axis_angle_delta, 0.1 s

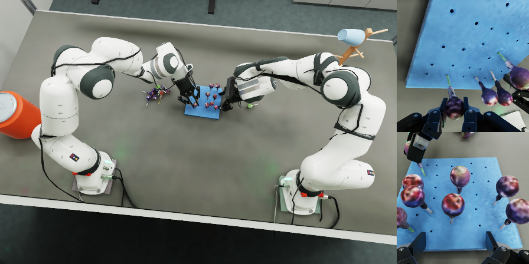R 429 -85 21, 5 67 -74, 100 -7 1, 84. L 367 44 70, -49 -50 -72, 45 -85 28, 26. Camera -200 -5 1206, 34 2 -94, 9 -100 2

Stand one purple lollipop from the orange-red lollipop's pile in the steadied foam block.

right position: 0.0 0.1 -1.9; rotation: -0.24 0.78 0.58 0.6; gripper: 8.5
left position: 0.1 0.1 -0.4; rotation: 0.28 0.53 0.80 1.7; gripper: 0.4
